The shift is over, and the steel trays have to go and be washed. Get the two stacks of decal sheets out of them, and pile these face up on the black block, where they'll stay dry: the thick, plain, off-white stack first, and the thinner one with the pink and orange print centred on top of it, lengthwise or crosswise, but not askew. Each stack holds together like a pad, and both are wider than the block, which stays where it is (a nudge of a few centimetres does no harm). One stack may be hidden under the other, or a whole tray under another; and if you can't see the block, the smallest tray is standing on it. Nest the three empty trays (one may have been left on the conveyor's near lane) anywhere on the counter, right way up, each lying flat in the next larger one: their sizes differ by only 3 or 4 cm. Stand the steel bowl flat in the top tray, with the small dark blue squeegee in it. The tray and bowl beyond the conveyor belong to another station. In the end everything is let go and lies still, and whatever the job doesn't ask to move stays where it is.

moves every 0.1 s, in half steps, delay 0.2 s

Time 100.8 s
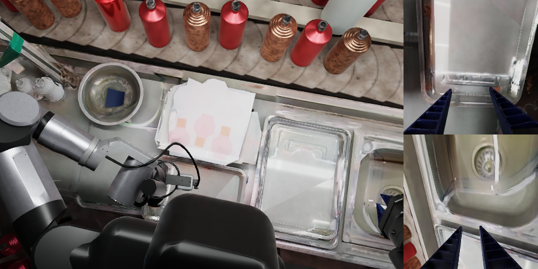C579 R630745254519587545480549415030e611622194 L471756263518598497492499400065e407657287

R505502493 L487504496502506500500
R505502495 L489504496
R505502495 L489502496500504500500
R503502493 L489502496
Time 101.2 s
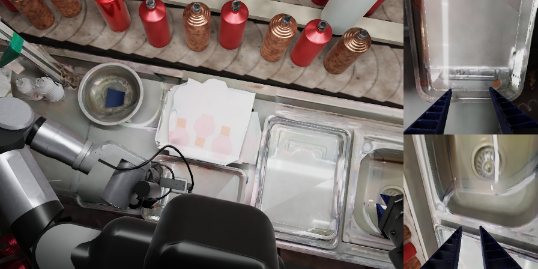C579 R630745254519587545480549415030e611622194 L468757263517599498488500401065e403659284

R505502493 L491502495500504498500e482508487
R505502493 L493502495e482510487
R503502493 L497502496
R503502493
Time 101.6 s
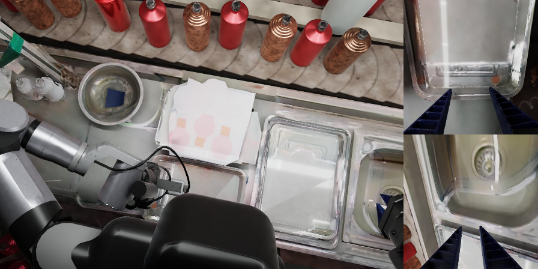C579 R630745254519587545480549415030e611622194 L465758262517599497486500401065e401659283

R505502493
R505502495
R505502495
R503502493
R505502493
R505502493
R503504493
R503504493
R505502493
R505502493
R505502493
R505502495
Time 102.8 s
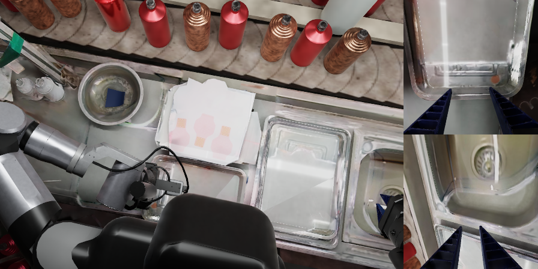C579 R630745254519587545480549415030e611622194 L465758262517598497485500401065e400659282

R503502495
R505502493
R505502493
R505502493
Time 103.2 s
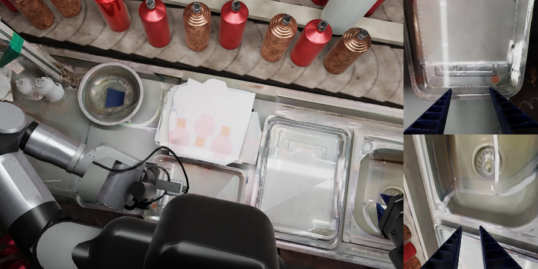C579 R630745254519587545480549415030e611622194 L465758262517598497485500401065e400659282

R503502495
R503502495
R505502493
R505502493
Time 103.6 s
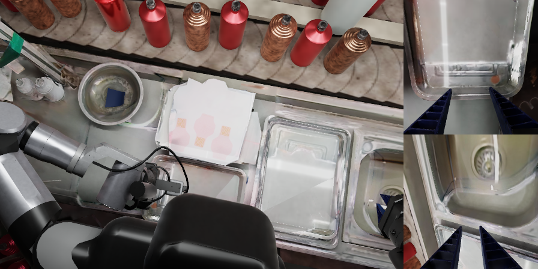C579 R630745254519587545480549415030e611622194 L465758262517598497485500401065e400659282

R503502493
R503502493
R505502493
R505502495 L490522502
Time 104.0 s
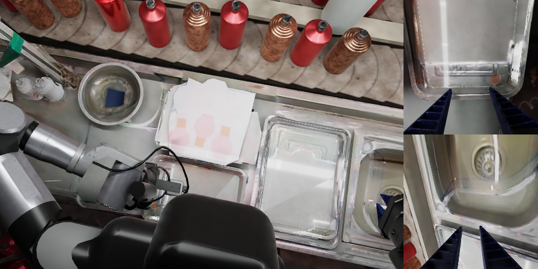C579 R630745254519587545480549415030e611622194 L465758262517598497485500401065e400660282

R503502495 L480544503
R503502493 L464540503
R505502493 L458524504
R505502493 L450512506
R505502495 L442506505e451482457
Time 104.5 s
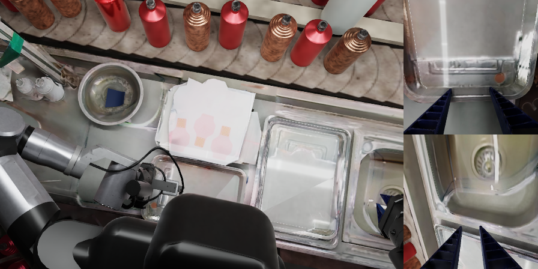C579 R630745254519587545480549415030e611622194 L459765263518598497485500401065e394660277

R503502493 L432504506e448476449
R503502493 L434504504
R505502493 L434502506
R505502495 L430502505
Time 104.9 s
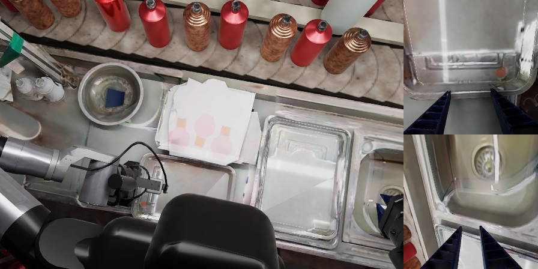C579 R630745254519587545480549415030e611622194 L449765264518598497485500401065e387655270

R505502495 L430502505
R503502493 L430504505
R505502493 L430504505
R505502493 L428502505e479472457
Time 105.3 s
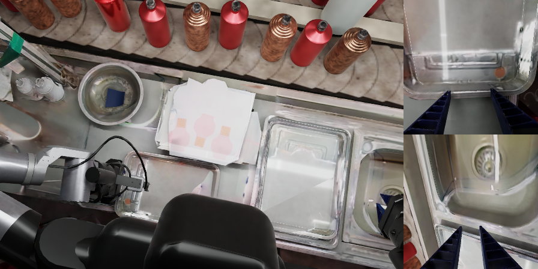C579 R630745254519587545480549415030e611622194 L435765266519598497484500401065e381647262

R503502493 L428502505e481474458
R503502493 L430502507
R505502493 L432502508
R505502495 L432502506
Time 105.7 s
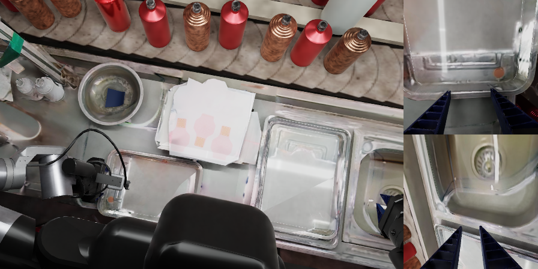C579 R630745254519587545480549415030e611622194 L420765267518598497484500401065e377640254

R505502495 L440502505
R505502493 L450502504
R505502493 L490476502
R505502493 L522450499
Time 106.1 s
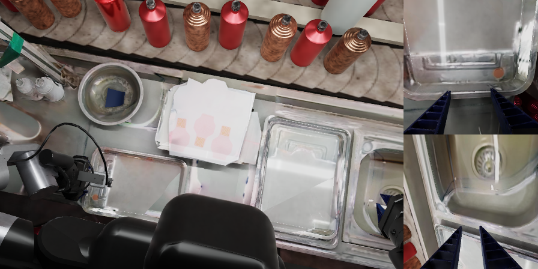C579 R630745254519587545480549415030e611622194 L411765268518598497485500401065e377636250

R503502493 L553456516490502502460
R503502493 L558472534480502503460
R505502493 L549482541486502500469
R505502495 L543490544486500502489
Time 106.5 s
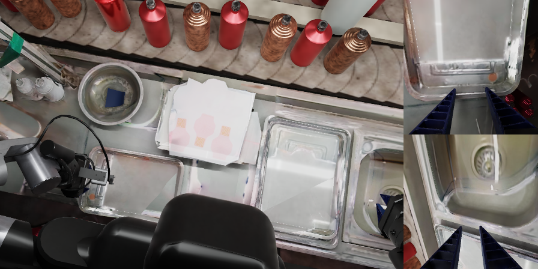C579 R630745254519587545480549415030e611622194 L418757269516598489485491402032e378635252

R505502495 L549494543481500505500
R505502493 L556494550482502503500
R505502493 L554496546484500502500
R505502493 L555498544484498502500e539554557
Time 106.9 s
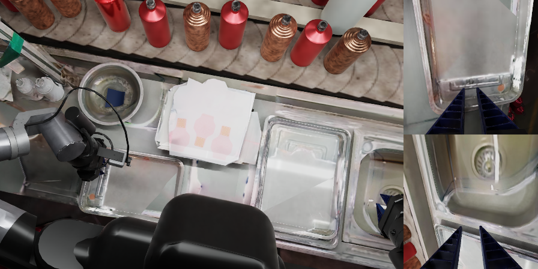C579 R630745254519587545480549415030e611622194 L430756278514596474485476404021e384645266

R503502495 L553500540484500502500e542552550
R503502495 L532502525490498502500
R505502493 L526500522494498501500
R505502493 L527500520492500501500
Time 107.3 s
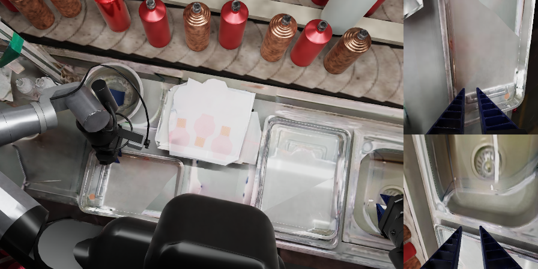C579 R630745254519587545480549415030e611622194 L439756284513593466486468406021e390652274

R505502493 L529500520492500501500
R505502495 L521500515
R505502495 L518500513496500501500
R505502493 L516498510
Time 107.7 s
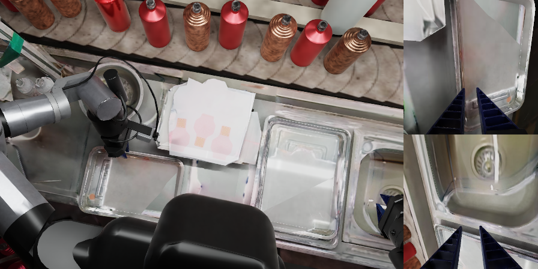C579 R630745254519587545480549415030e611622194 L444756288512592462486463408021e396656279

R503502493 L513498508496500501500
R503502493 L511498506
R505502495 L511500506
R505502495 L509498507496500501500
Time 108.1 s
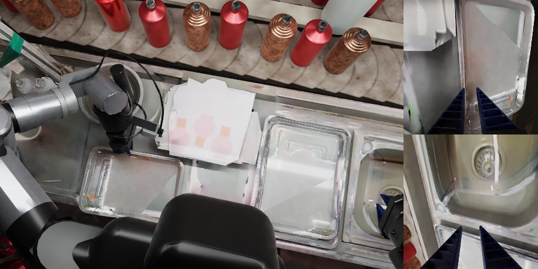C579 R630745254519587545480549415030e611622194 L446756289512591459486461409021e399658281

R505502493 L509498507e511518504
R503502493 L507500507e504514501
R503502493 L502500500
R505502493
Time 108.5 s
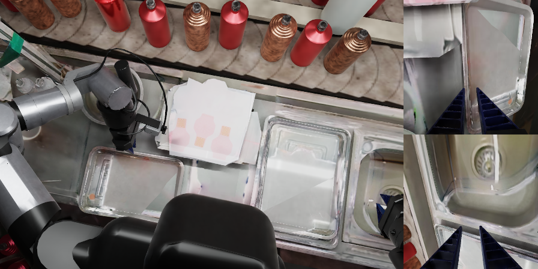C579 R630745254519587545480549415030e611622194 L448756290512590458486460410021e400659282

R505502495
R505502495
R505502495
R505502493
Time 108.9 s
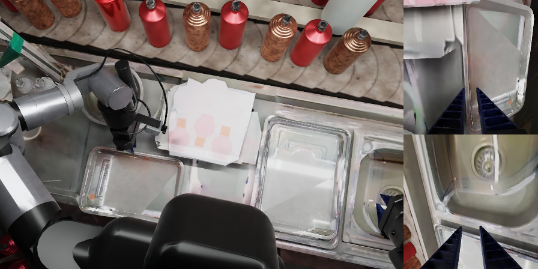C579 R630745254519587545480549415030e611622194 L448756290512590458486460410021e400660282

R505502493
R503502493
R503502493
R505502493
R505502495
R505502495
R505502493
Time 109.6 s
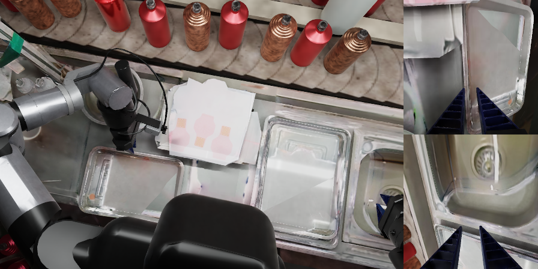C579 R630745254519587545480549415030e611622194 L448756290512590458486459410021e400660282

R505502493
R505502493
R503502495
R503502493
R505502493
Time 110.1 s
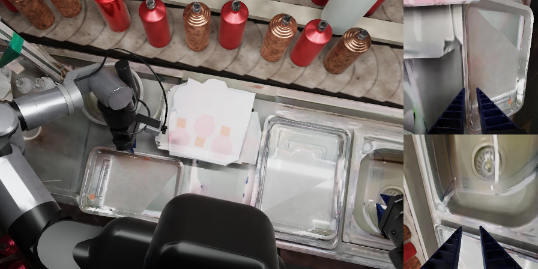C579 R630745254519587545480549415030e611622194 L448756290512590458486459410021e400660282

R505502493
R505502495
R503502495
R505502493
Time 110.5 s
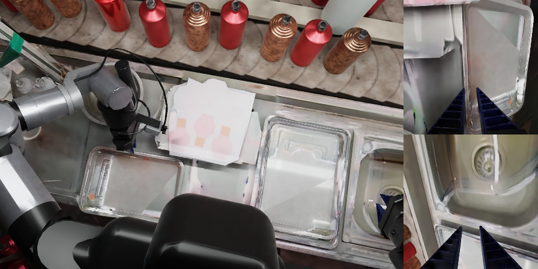C579 R630745254519587545480549415030e611622194 L448756290512590458486459410021e400660282

R505502493
R505502493
R503502495
R503502495
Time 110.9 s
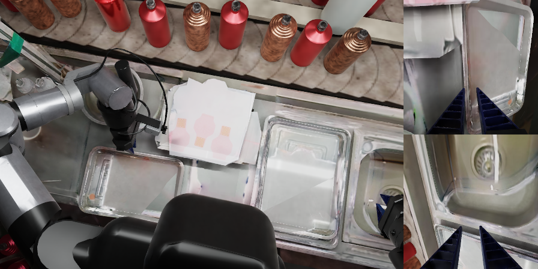C579 R630745254519587545480549415030e611622194 L448756290512590458486459410021e400660282

R505502493 L502506500
R505502493 L504510499500500502500
R505502493 L504512501
R505502495 L504512501500500502500
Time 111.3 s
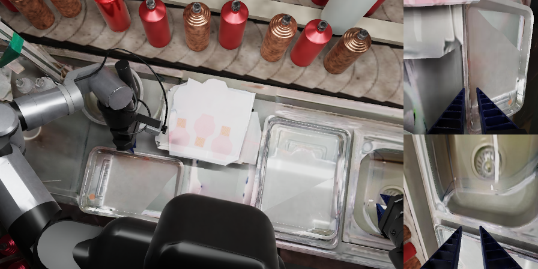C579 R630745254519587545480549415030e611622194 L448757290511590458487459410021e401660283

R503502495 L505512503
R505502493 L504512501501500504500
R505502493 L502514502
R505502493 L502512500
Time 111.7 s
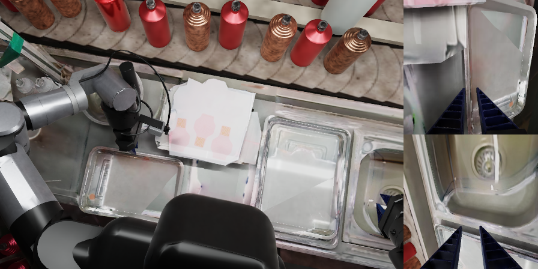C579 R630745254519587545480549415030e611622194 L449759290509590457488459410021e403662283

R503502495 L502512502
R503502495 L502514498
R505502493 L499514496
R505502493 L499514496
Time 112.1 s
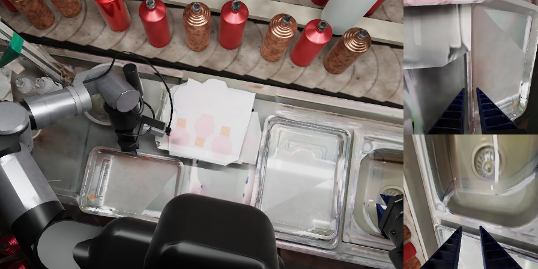C579 R630745254519587545480549415030e611622194 L449761290509590458488459410021e404663284

R505502493 L500514498502500500489
R505502495 L500512498502500500489
R505502495 L499512496500500500494
R505502493 L499512496e499518494
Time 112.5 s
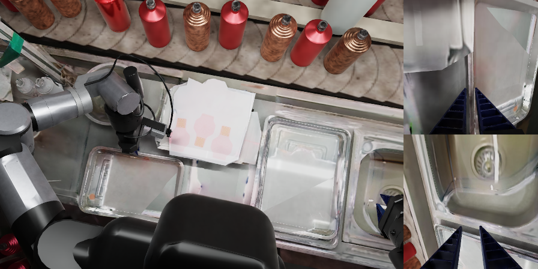C579 R630745254519587545480549415030e611622194 L449763289509590458488459409011e403665283

R503502493 L499514496e499518494
R503502493 L501512494
R505502495 L500510498
R505502495 L500508500
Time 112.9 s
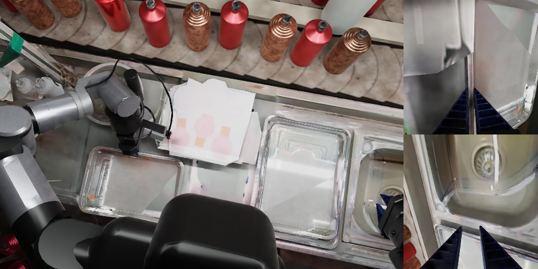C579 R630745254519587545480549415030e611622194 L449765288509590458488459410011e403666283

R505502493 L500506500
R503502495 L500506498
R505502493 L500506498
R505502493 L500506500
